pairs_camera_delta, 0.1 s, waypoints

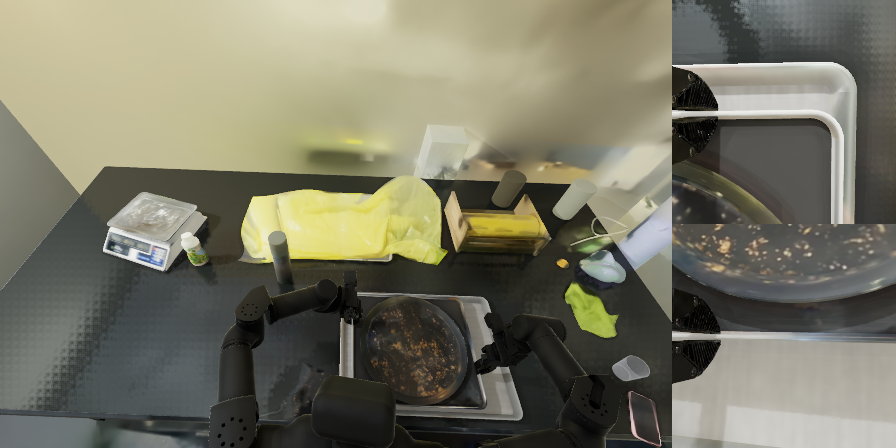R 526 536 1118, -13 71 70, 99 11 7, 5. L 66 389 1227, 9 58 81, 100 -3 -8, 5. Camera 1235, 2 -65 -76

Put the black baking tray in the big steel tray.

R: position x=+0 y=+4 z=+2 rotation rx=-0.4 ry=+0.4 rz=+0.6 grip=-5 | L: position x=+0 y=+5 z=+3 rotation rx=-0.2 ry=+0.3 rz=+0.4 grip=-5
